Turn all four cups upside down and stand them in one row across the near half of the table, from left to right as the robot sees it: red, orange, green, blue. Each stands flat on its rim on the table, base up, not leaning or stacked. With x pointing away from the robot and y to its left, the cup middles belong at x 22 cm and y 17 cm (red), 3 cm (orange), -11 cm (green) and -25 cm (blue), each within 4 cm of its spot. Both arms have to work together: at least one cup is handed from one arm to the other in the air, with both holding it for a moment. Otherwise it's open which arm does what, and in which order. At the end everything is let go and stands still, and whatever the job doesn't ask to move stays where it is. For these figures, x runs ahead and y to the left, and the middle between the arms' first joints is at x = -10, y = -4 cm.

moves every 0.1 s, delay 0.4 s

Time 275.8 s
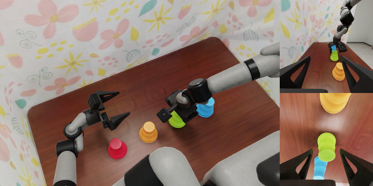C560 R536723351499600501440499580080e606626349 L482690346589501545545500411089e459651247

R508472505500501500506
R507477505
R505481502
R504484501
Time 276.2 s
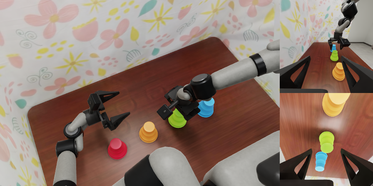C560 R536712350499600501439499579089e609620348 L482690346589501545545500411089e459651247

R503487500
R502489500
R502491500
R501492500
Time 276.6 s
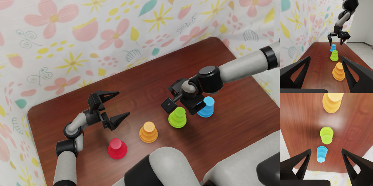C560 R539705352500600502440498580089e612614347 L482690346589501545545500411089e459651247

R501493500
R500493500
R500493499
R500494499
